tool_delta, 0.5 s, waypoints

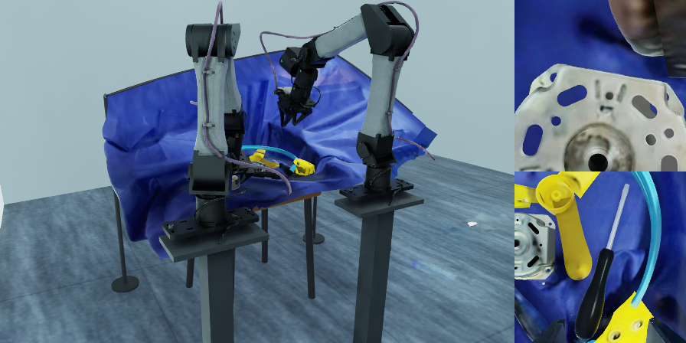R 101 257 1338, -24 88 40, 85 0 53, 39. L -93 401 1186, -15 85 50, 96 1 28, 90. Camera 421, 0 30 95, 100 0 0

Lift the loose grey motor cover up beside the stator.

R498497506501500498501 L501502500499500500500
